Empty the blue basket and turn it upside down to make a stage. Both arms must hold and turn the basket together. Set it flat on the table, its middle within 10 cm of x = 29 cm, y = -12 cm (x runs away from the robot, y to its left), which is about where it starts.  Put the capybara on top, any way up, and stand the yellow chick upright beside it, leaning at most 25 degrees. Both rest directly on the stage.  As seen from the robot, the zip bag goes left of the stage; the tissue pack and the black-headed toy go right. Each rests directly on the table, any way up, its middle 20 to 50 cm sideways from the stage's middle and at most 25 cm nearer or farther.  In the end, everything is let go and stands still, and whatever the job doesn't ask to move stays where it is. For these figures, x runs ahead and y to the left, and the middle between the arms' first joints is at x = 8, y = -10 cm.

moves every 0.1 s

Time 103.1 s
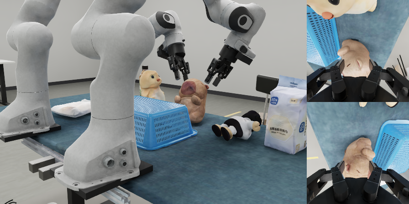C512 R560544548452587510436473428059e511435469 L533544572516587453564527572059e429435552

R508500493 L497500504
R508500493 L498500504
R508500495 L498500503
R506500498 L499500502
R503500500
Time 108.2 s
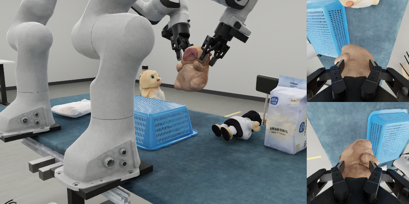C512 R554523547452587513430471435059e502426460 L534522566508587452570530565059e425431548

R467494479500504501500 L488495467499502498500
R459494470500505501500 L481495458499503498500
R455494465501505501500 L477494453499504497500
R453494464502506500500 L475494451500504496500
R452494463502506499500 L474494450499504495500
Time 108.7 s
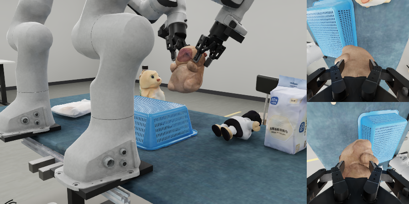C512 R546523536451586512429468438059e496422453 L527522556502587451572532561059e421427543

R452495464503507499500 L474495451499503495500
R453496464503507499500 L474496451500503494500
R453497464503507499500 L475497451500503493500
R454498465504507499500 L475498451500503493500
R454498465504508499500 L475498451500503493500
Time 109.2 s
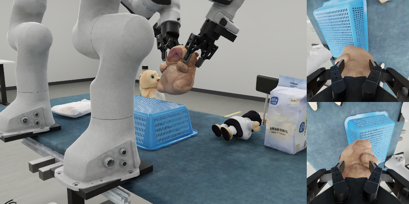C512 R535522522452587513426468441059e484418441 L517522543499587450575533557059e413422535

R454498466504508499500 L475498451500503493500
R454498466504508499500 L475498451500503493500
R454499467504508499500 L475498451500503493500
R455500467504508499500 L475500452500503493500
R455501468504507499500 L476501452499502493500
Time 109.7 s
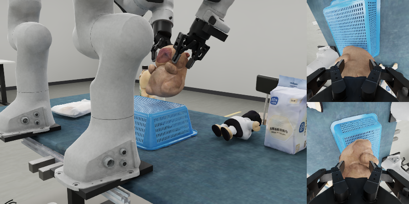C512 R524521508453587515423468445059e470417428 L507522530496587451578534553059e405419526

R458506471504506499500 L478507455499502493500
R462509476504505499500 L481510460499501493500
R467510482504505499500 L486511466499500493500
R472513488504504499500 L491513472499500493500
R476514493504503499500 L496513477499499492500
